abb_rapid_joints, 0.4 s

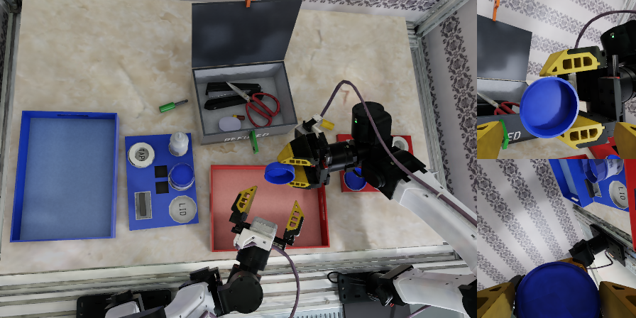R joints 22 93 58 -10 -71 73, 273 -22 203, -14 96 -24, -40 -27 -88, 59. L joints -73 88 22 75 -52 -12, 211 6 214, 91 -40 11, -41 -85 33, 77. Camera 153 202 860, 20 -19 -96, -5 -98 19
T_ROB_R: MoveAbsJ [21.9,92.7,58.1,-9.8,-71.4,72.9], vmax, fine, tool0;
T_ROB_R: g_MoveTo 58.8;
T_ROB_L: MoveAbsJ [-73.1,88.0,22.1,75.2,-51.6,-12.3], vmax, fine, tool0;
T_ROB_L: g_MoveTo 76.7;

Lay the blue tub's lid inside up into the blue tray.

T_ROB_R: MoveAbsJ [21.9,91.2,57.7,-8.1,-70.6,73.4], vmax, fine, tool0;
T_ROB_R: g_MoveTo 18.8;
T_ROB_L: g_MoveTo 77.0;
